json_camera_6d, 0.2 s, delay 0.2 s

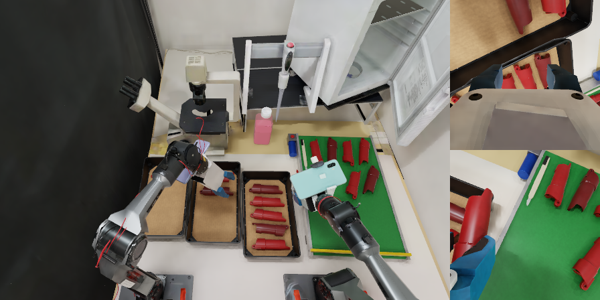R 275 151 947, -2 -12 99, 94 -34 -2, 35. L 11 127 949, 38 35 86, 32 -92 23, 48. Camera 1007, -2 -56 -83
{"right": {"position": [0.275, 0.151, 0.947], "rotation": [-0.340, -0.933, -0.117, 0.940, -0.340, -0.017], "gripper": 0.035}, "left": {"position": [0.011, 0.127, 0.949], "rotation": [-0.866, -0.189, 0.462, 0.324, -0.917, 0.234], "gripper": 0.048}}

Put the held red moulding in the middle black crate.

{"right": {"position": [0.215, 0.163, 0.928], "rotation": [-0.609, -0.769, -0.191, 0.774, -0.629, 0.065], "gripper": 0.029}, "left": {"position": [0.039, 0.133, 0.927], "rotation": [-0.806, -0.272, 0.527, 0.407, -0.899, 0.159], "gripper": 0.054}}
